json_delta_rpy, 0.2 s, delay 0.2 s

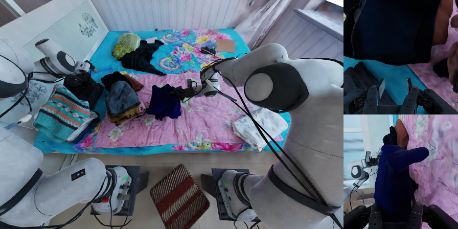R 572 33 122, -4 98 -19, -5 -19 -98, 49. L 638 630 137, 12 -8 -99, -67 -74 -2, 50. Camera 75 5 715, 48 3 -88, 3 -100 -2

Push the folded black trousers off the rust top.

{"right": {"position": {"x": -4.4, "y": -19.7, "z": 12.9}, "rotation": {"roll": -0.7, "pitch": 0.3, "yaw": 5.4}, "grip": 0.12}, "left": {"position": {"x": -0.2, "y": 0.4, "z": -18.7}, "grip": 0.55}}
